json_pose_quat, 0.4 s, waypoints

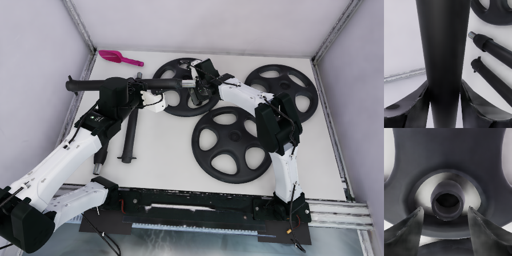R 447 9 55, 51 36 -78, 57 -82 0, 57. L 347 233 241, 89 -21 -42, -44 -7 -90, 37. Camera -107 9 825, 46 2 -89, 6 -100 0
{"right": {"position": [0.447, 0.009, 0.055], "rotation": [0.100, -0.901, -0.279, -0.316], "gripper": 0.057}, "left": {"position": [0.347, 0.233, 0.241], "rotation": [0.298, -0.578, 0.612, -0.450], "gripper": 0.037}}

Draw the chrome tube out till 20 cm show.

{"right": {"position": [0.460, -0.007, 0.135], "rotation": [0.181, -0.902, -0.147, -0.364]}, "left": {"position": [0.346, 0.232, 0.241], "rotation": [0.297, -0.580, 0.610, -0.450], "gripper": 0.000}}
